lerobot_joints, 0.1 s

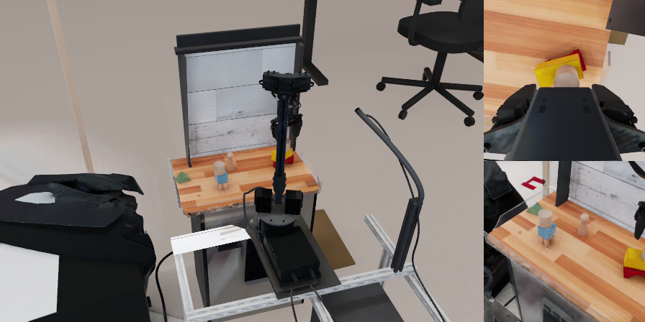R joints -22 16 11 1 65 -32, 306 -137 115, -1 0 -100, 13 -99 -1, 56. Camera -748 310 839, 78 -23 -59, -28 -96 0
{"j1.pos": -22.1, "j2.pos": 15.6, "j3.pos": 11.4, "j4.pos": 1.4, "j5.pos": 64.8, "j6.pos": -31.6, "grip.pos": 100}

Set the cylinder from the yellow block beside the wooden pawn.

{"j1.pos": -22.2, "j2.pos": 16.1, "j3.pos": 12.0, "j4.pos": 1.6, "j5.pos": 62.9, "j6.pos": -32.5, "grip.pos": 100}
